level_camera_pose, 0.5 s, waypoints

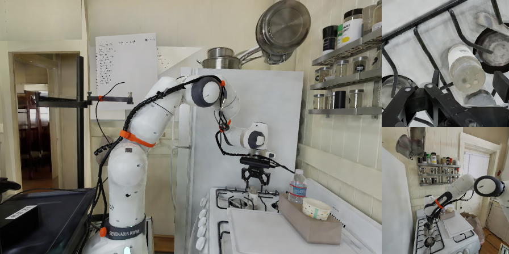R 347 393 945, -1 100 0, -84 -1 54, 69. Camera 491, 0 9 100, 100 -4 0
R587598486499600500416499554069

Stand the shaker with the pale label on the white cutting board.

R587605486500600500416500554029
